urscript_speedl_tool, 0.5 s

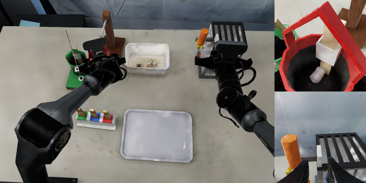R 246 605 453, 8 26 96, 100 -1 -8, 24. L -162 725 483, -32 73 61, 94 15 31, 74. Camera 850, -2 90 44, 100 3 0

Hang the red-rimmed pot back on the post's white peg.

speedl(in_tool([0.000, 0.000, 0.000, 0.00, 0.00, 0.00]), a=5) # right
rq_move(193) # right
speedl(in_tool([0.024, 0.015, 0.016, 0.00, 0.00, 0.00]), a=5) # left
rq_move(126) # left
